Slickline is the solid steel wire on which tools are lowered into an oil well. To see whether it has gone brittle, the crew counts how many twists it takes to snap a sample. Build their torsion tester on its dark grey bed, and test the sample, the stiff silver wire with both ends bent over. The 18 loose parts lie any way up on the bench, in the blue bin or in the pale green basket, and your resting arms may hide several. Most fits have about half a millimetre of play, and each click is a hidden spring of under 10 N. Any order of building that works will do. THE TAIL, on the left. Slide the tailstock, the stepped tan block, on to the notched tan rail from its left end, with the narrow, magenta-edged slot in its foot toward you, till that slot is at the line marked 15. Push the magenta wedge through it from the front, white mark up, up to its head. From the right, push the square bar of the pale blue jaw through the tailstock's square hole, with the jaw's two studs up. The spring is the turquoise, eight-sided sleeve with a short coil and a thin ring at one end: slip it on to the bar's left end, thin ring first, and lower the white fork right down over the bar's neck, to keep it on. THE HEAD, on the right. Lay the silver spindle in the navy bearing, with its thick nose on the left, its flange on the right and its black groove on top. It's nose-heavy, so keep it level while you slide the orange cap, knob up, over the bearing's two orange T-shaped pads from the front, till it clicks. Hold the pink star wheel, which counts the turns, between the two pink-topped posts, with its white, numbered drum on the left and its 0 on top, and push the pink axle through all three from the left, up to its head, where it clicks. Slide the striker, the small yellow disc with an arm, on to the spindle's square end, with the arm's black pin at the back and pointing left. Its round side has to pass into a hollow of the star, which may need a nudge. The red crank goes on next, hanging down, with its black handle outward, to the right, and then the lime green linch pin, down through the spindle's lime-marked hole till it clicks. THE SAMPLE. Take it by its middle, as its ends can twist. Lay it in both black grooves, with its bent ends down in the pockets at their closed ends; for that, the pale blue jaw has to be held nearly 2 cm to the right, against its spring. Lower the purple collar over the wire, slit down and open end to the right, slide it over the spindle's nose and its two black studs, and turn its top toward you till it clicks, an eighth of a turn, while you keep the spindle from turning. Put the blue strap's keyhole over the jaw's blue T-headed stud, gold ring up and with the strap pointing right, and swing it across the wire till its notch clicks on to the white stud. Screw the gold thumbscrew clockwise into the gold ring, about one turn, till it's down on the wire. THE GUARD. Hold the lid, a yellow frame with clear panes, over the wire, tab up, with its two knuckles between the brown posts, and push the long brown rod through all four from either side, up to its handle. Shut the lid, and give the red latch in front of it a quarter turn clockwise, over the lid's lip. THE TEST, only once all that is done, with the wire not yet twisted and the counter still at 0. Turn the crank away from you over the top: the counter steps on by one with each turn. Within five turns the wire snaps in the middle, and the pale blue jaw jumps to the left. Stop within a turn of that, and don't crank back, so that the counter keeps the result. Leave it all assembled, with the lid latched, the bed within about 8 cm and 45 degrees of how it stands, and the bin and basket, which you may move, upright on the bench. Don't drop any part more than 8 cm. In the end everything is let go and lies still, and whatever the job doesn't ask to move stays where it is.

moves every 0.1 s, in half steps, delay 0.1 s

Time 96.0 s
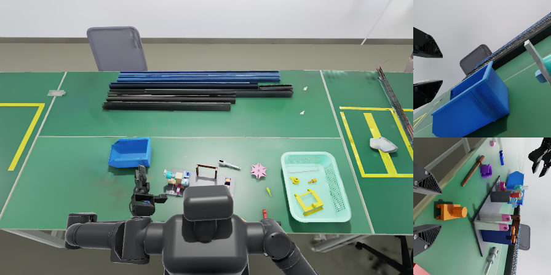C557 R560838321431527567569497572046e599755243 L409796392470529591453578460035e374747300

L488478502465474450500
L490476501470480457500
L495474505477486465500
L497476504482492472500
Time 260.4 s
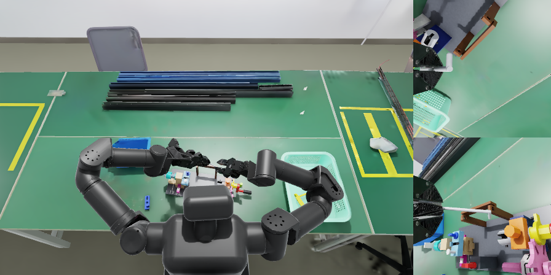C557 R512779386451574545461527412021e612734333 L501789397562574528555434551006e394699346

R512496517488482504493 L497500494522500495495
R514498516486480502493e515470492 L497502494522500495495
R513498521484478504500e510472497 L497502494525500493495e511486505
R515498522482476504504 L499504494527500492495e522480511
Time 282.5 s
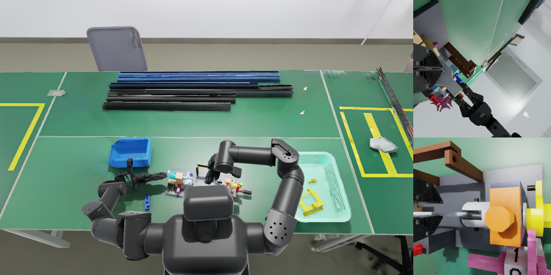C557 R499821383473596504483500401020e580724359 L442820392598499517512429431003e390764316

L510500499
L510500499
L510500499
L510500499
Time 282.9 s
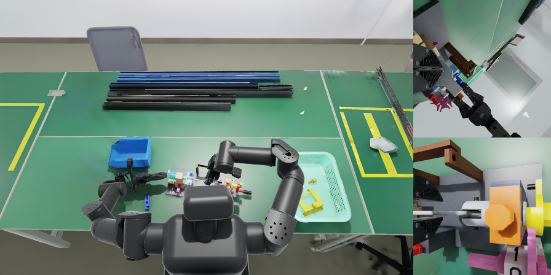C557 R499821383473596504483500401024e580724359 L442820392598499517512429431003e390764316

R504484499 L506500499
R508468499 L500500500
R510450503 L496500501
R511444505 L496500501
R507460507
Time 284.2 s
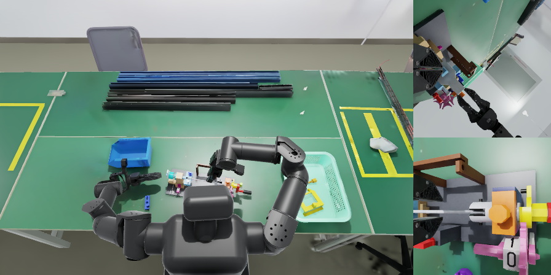C557 R501811382473596504483500401024e583719359 L434820392599499517511429431003e392764319

L488500500
L492500499
hold
hold
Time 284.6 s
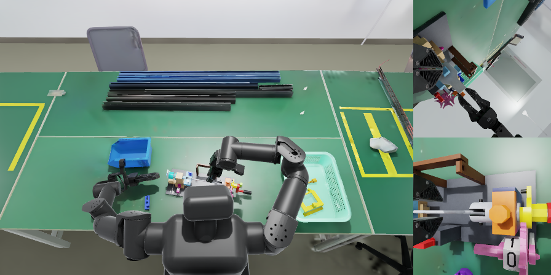C557 R501811382473596504483500401024e583719359 L432820392599499517511429431003e392764320

hold
hold
R497500490496510499536
R493500481493520495536
R489502473491526493528
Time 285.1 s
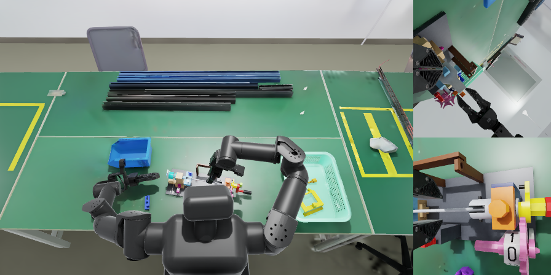C557 R501811381474597504478498402041e582719359 L432820392599498517511429431003e392764320

R486504468489530491511
R486504468489534491500
R488506467489534491500e479492507
R490508467487538490500e481488507
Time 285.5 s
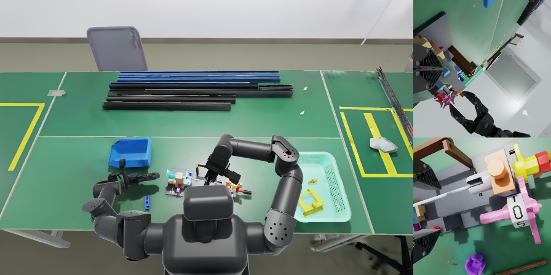C557 R498810374480598501456493410060e577721361 L432820392599498517511429431003e392764320

R492504469488540487500
R489504463486542486500
R488506455484546484500
R485510447484552484500
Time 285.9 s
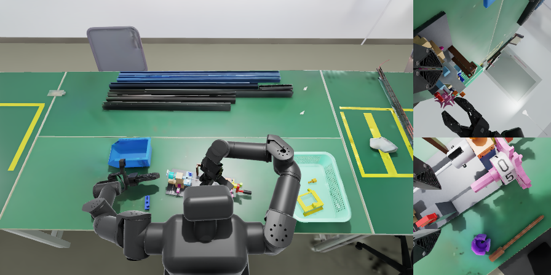C557 R495810366488599496430489429060e575720361 L432820392599498517511429431003e392764320

R484512442482558482500
R485536433478560483500
R483560432478562483500e497566492
R488570435480550484500e493574491
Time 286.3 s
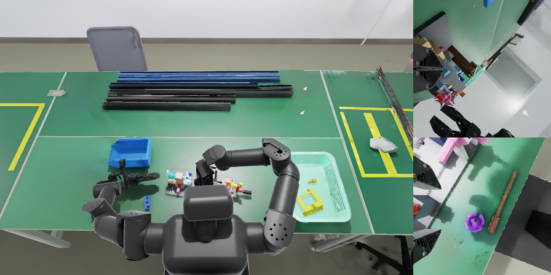C557 R491814356496599486406492467060e574723361 L432820392599498517511429431003e392764320

R486568439482540488500
R488558457487530492500
R493550463489522493500
R497540474493514495500
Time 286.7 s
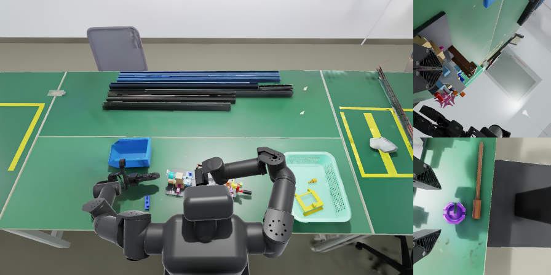C557 R489826346498597477400497494060e572735360 L432820392599498517511429431003e392764320

R499536480496508497500
R501524490
R501512496
R500504498
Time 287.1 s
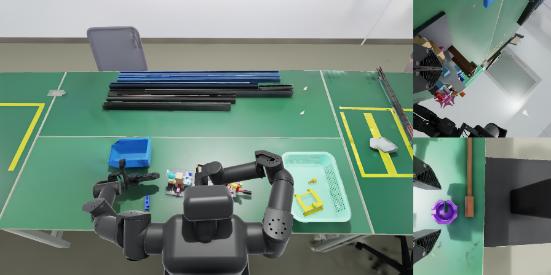C557 R488831343498597474400498499060e571738359 L432820392599498517511429431003e392764320

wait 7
R502516498
R501530494502498500500
R501524492
R501520492
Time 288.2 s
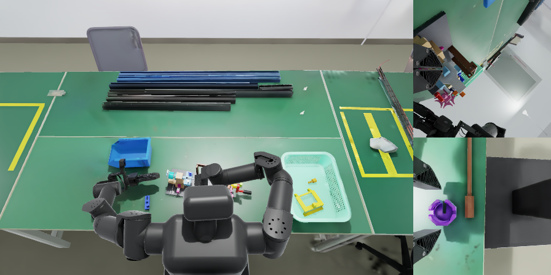C557 R488835343499597475400499499060e571740358 L432820392599498517511429431003e392764320

R499520496
R501522492
R499518492
R499512496e499518492
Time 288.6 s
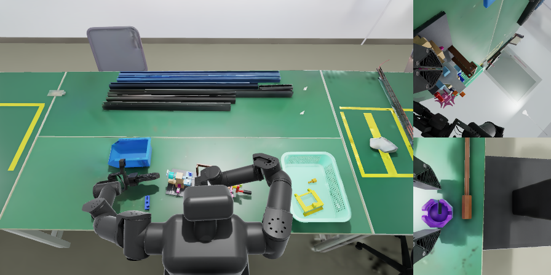C557 R488839341499597475400499499060e570742358 L432820392599498517511429431003e392764320

R499512496e501520492
R499512494
R499514496
R500508498
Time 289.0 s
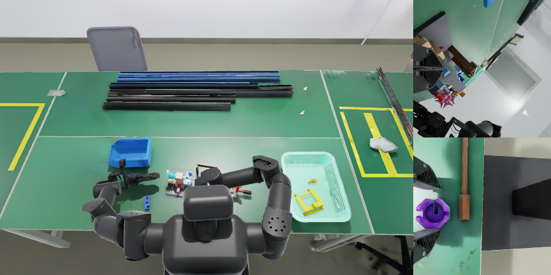C557 R488842341499597475400499499060e570745357 L432820392599498517511429431003e392764320

R500504498
R500502498
R500502498498500500460
R500502500498500500460
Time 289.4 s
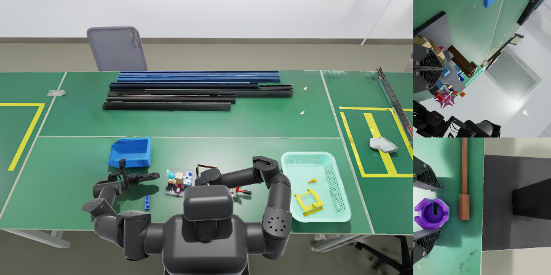C557 R489843340499597475400499499056e570745356 L432820392599498517511429431003e392764320

R498500500500500500460
R498500500500500500460
R500500500500500500460
R500500500500500500460
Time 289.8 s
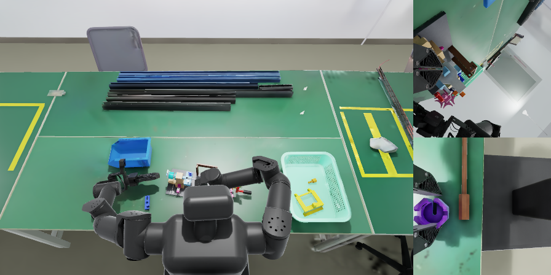C557 R488843340499597475400499499043e569745356 L432820392599498517511429431003e392764320

hold
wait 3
R500482500 L508482501502502502540
R500464500 L516466502505506505540
R501438510501500506490 L524442499509508509540
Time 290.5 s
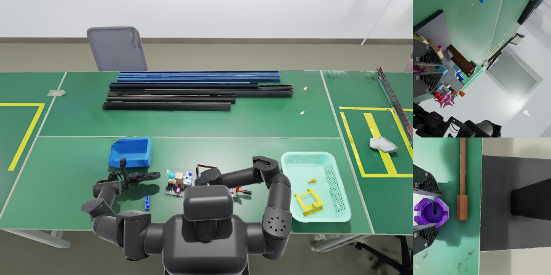C557 R489841340499597474400499499043e571744356 L434818392599499516511430430021e390763318

R504424518503500510490 L534428498513508510526
R510408529506500515490 L542410497516512514515
R513398535507500521490 L548400496516514516507
R518388544508502527490e589460474 L554386499520514518500
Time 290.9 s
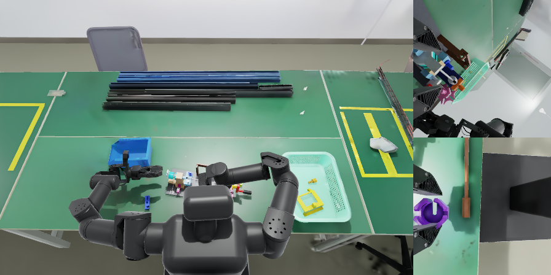C557 R490825342491597475400491498043e579738356 L441803392599508510512437423055e381753313

R520382548508504529490e592462464 L558380499523516519500
R523378552508504533490 L570386499525520523500
R523374555509502537490 L579398502530522528500
R531394571512504547490 L595432504536524532500
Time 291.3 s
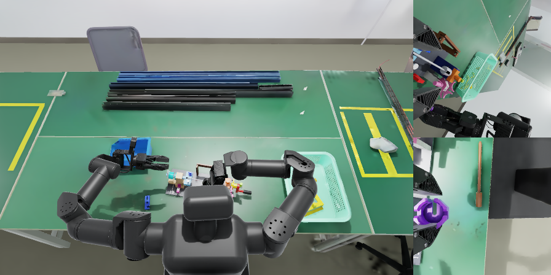C557 R494802351470593479405469499043e597730349 L454782392597523500512452413056e375742313

R539414584515506555490 L607460504543528537500
R550456590513508557490 L621480503543530539500
R550486588512506559490 L624484504543532539500e551522580
R548504578509506553490 L613490502539530535500e557518583
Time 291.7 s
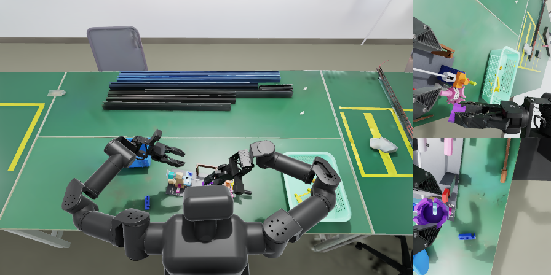C557 R500787366434574489426433495042e612727336 L474777394586550493503481402056e379741323

R546506573506506548490 L607488500536528532500
R538506564505506542490e498540488 L591492500532522528500
R531506556505506536490e491540495 L580494498527520525500
R524502547504504534490 L566500500523516521500
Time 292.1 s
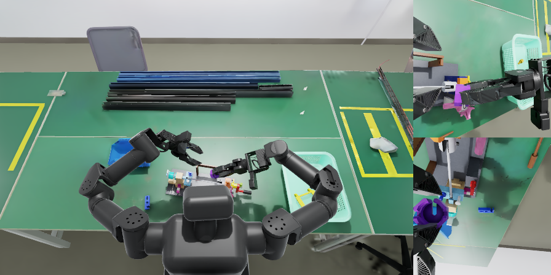C557 R508787380412548494452412492042e614733332 L494776395571570495488505401056e391742339

R522502544506502531490 L558502499518516518500
R519502538505502526490 L546508498512512513500
R514502532503502522490 L536514497509506509500
R514502528502502518490 L524518501505502505500
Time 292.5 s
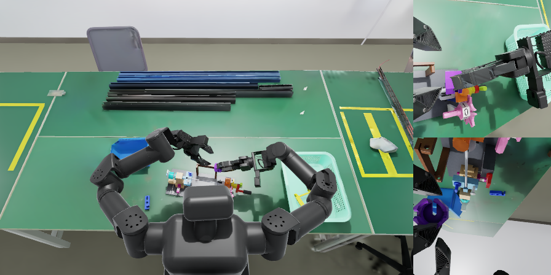C557 R512787389404526497474404488042e610739333 L506778395562579498478515404056e400739348

R511502525502502516490 L522516497
R511500521502502514490 L510510501
R509502521504502514490 L502504500
R506502513503502508490
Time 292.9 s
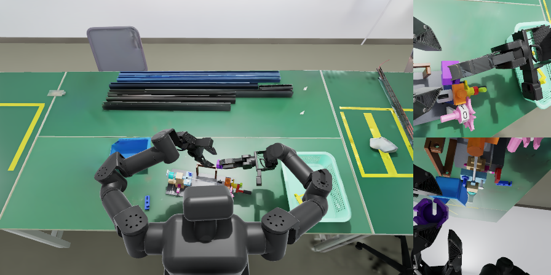C557 R514787392401517498483402487042e608741335 L508779394561579498476515404056e402740350

R501502506
hold
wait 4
L510516501
L520530499502500500500
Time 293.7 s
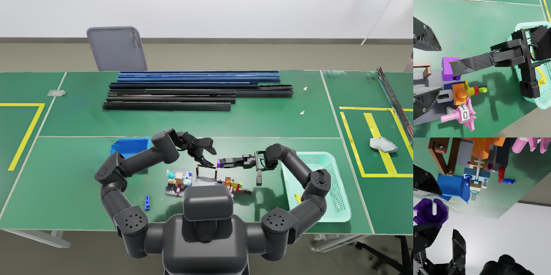C557 R515787394401515499485402487042e607742335 L508780395561579498477515404056e402740350

L520526495
L516520496
L516518500
L516520498
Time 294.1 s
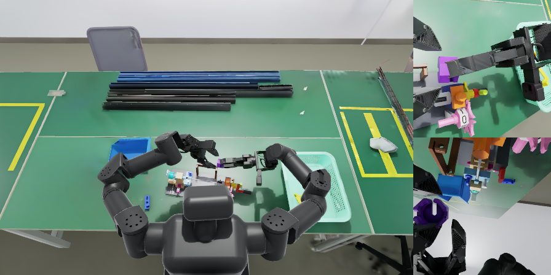C557 R515787394401515499485402486042e607742335 L512785395561579499477516404056e404742350

L510512497
L508510499
L510510499
L512512498
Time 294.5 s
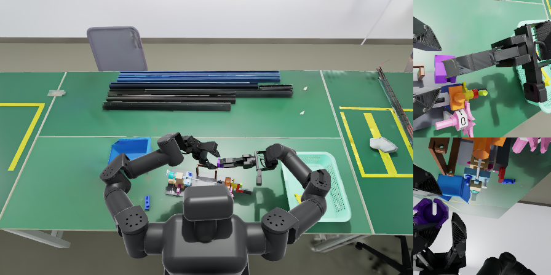C557 R515787394401515499485402486042e607742335 L513787395561579499477516404056e406744350

L512512498
L512512498
L508508497
L504502498
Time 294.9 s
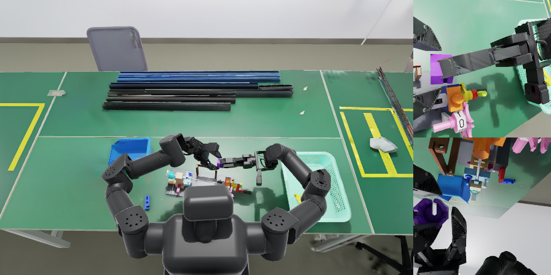C557 R515787394401515499485402486042e607742335 L515789395561579499477516404056e407745350

L502500500500500500460
L502500500500500500460
L502500500500500500460
L502500500500500500460
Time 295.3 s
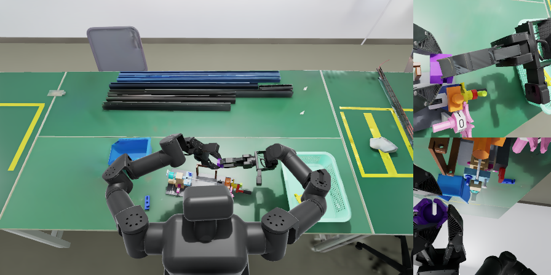C557 R515787394401515499485402486042e607742335 L515790395561579499477516404043e407745350

L502500500500500500460
L502500500500500500460
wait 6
R500500500500500500520
R500500500500500500520
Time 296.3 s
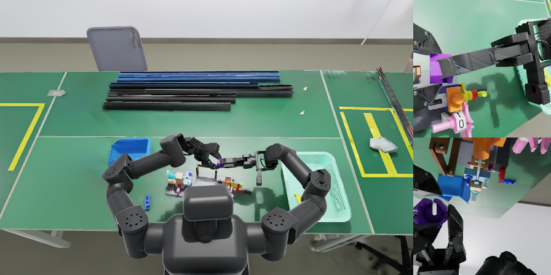C557 R515787394401515499485402487043e607742335 L515790395561579499477516404043e407745351

R500500500500500500518
R500500500500500500508
hold
hold
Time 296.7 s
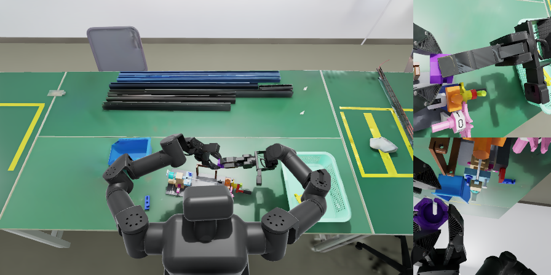C557 R515787394401515499485402486060e607742335 L516790394561579499477516404043e408745351

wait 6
R518498500
R536494499
R559494501501498496500 L495512491498498502490
R568494497505496493500 L488524483495498505490
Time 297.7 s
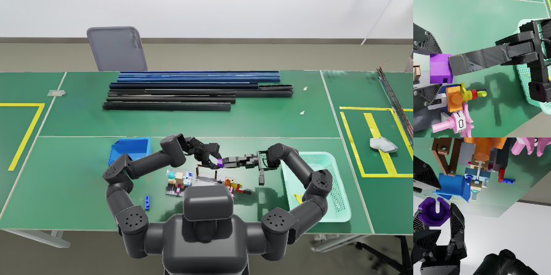C557 R519786393401515498486402486061e608740335 L515790394561579499478516404043e407745350

R566494496511494489477 L480546468491496509490
R557496491516490484477 L473562461489494511490
R541496487518486482482 L472568455488494514490
R530496484518486482493 L470568457486494514490
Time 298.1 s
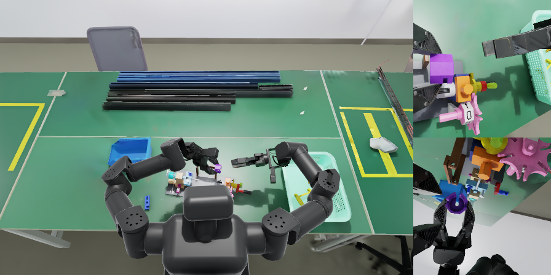C557 R531785392403524494478405476042e612735333 L511799389556583497480509402043e406747349

R524498483518486484500 L477562463489494511490
R522498485516486484500 L480558468491494509490
R517500488516488486500 L487548475493498505490
R515498488514490486500 L492540487
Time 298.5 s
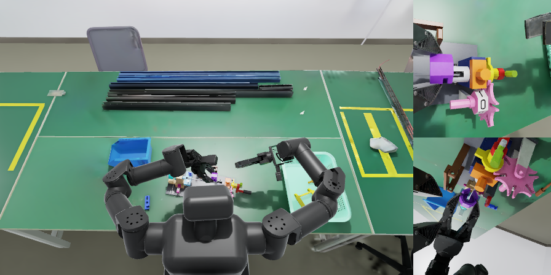C557 R536785389408536488470412462039e614731331 L507810383550586493484501401043e405750347

R526500481522484479500 L495528495
R535500475530476470500 L495520495498500502490
R539498471538470465500 L498510498
R540496467542468462500 L500506498
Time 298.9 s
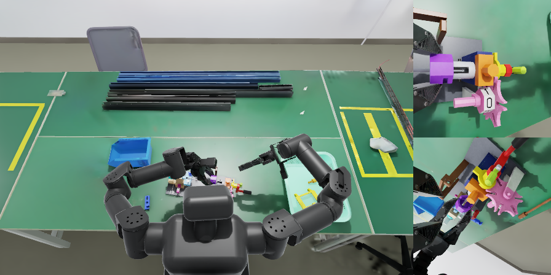C557 R541786385418555484462427443039e618726328 L506814382549587492484500401043e405751345

R544506464543466460500
R546514464543466460500
R542556464540468463500
R540596467538470463500
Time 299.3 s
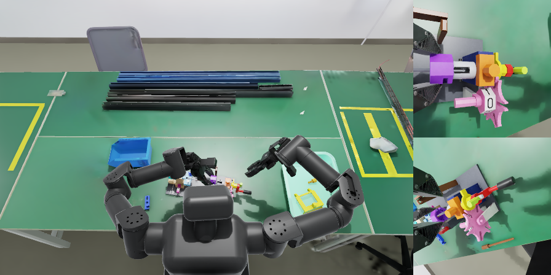C557 R551789379441580489463461416039e622720321 L506815382549587492484500401043e405752346

R533618461530474468500
R527618460523478473500
R522602465518484480500
R516586470512486484500
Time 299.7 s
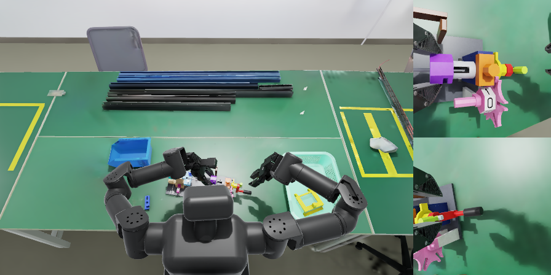C557 R557810375461592501473490404039e625722315 L506815382549587492484500401043e405752346

R511568476509490489500
R506556481505492491500
R500546486503496494500
R499538490
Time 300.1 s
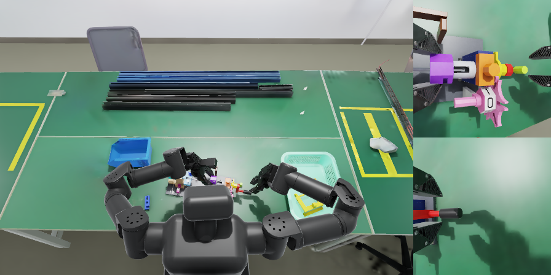C557 R559822373468595506479499402039e625724314 L506815382549587492484500401043e405752346

R499524492
R503512496
R504504498
R504504498
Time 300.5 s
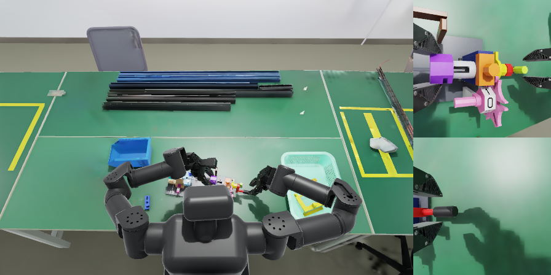C557 R559826372469595506479499402039e624726314 L506815381549587491484500401043e405752346

R504504498
R504504498
R504502498
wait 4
R494512503498494498500
R491524505498490496500
R486526504498492498500
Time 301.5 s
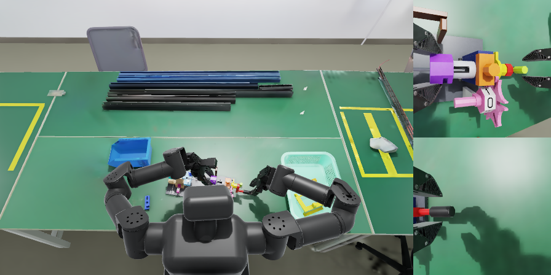C557 R559828372470595504483499402039e624727316 L506815381549587491484500401043e405752346

R490524501
R492520501
R492516501
R494512501
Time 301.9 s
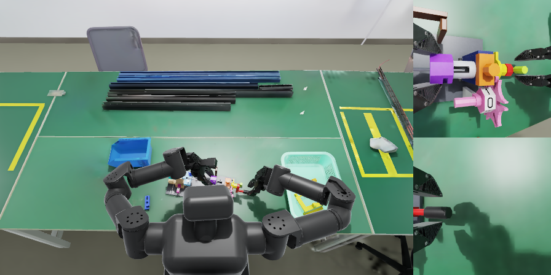C557 R557832372470595503484498401039e622729319 L506815381549587491484500401043e405752346

R494512501
R494514501
R494514501
R496508501
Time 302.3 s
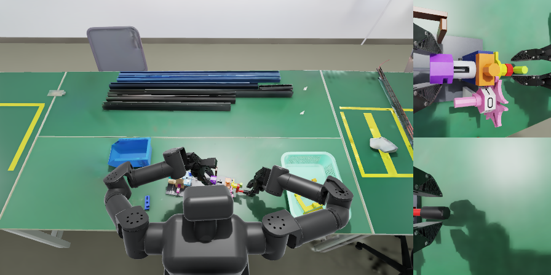C557 R556834372470595503484498401039e621730320 L506815381549587491484500401043e405752346

hold
hold
R498500500500500500461
R498500500500500500461
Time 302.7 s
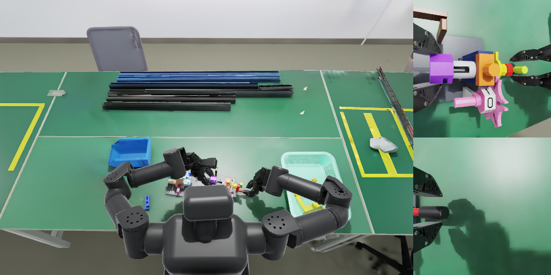C557 R556835372470595503484498401033e621730320 L506815381549587491484500401043e405752346

R500500500500500500472
R500500500500500500481
R500500500500500500481
R500500500500500500481
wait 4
L500502498494500503490
L502504498490502503490
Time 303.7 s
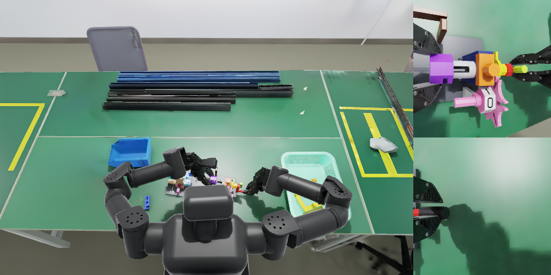C557 R556835372470595503484498401019e621730320 L506815381549587491484499401043e405752346

L502504502
L501506504
L500508500
L500510500
